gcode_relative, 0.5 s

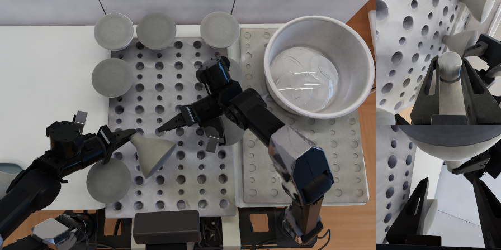R 261 37 171, -34 88 -33, -21 27 94, 50. L 248 132 153, 44 -72 -54, 38 -39 84, 23. Camera 126 -9 868, 20 -1 -98, -2 -100 1

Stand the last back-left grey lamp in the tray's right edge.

T1 G91 G1 X0.0 Y0.0 Z0.0 A0.1 B-0.3 C0.1 S49.7
T2 G91 G1 X3.4 Y-17.1 Z-2.6 A-2.4 B1.4 C-3.7 S0.0
